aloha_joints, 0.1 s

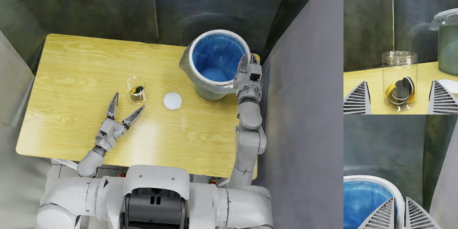R joints -65 -1 6 -148 5 -65 -4, 570 -285 249, 92 -9 -37, -10 -100 0, 18. L joints 90 6 -7 -97 -7 -27 -28, 422 179 67, 92 -37 -10, -37 -93 0, 118. Camera -23 -31 1293, 31 2 -95, 8 -100 0
[1.575, 0.099, -0.120, -1.701, -0.124, -0.466, -0.481, 0.99, -1.140, -0.013, 0.099, -2.590, 0.089, -1.133, -0.075, 0.15]

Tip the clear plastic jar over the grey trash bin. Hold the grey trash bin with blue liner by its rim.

[1.506, 0.090, -0.101, -1.647, -0.101, -0.469, -0.468, 1.00, -1.140, -0.013, 0.099, -2.590, 0.089, -1.133, -0.075, 0.10]
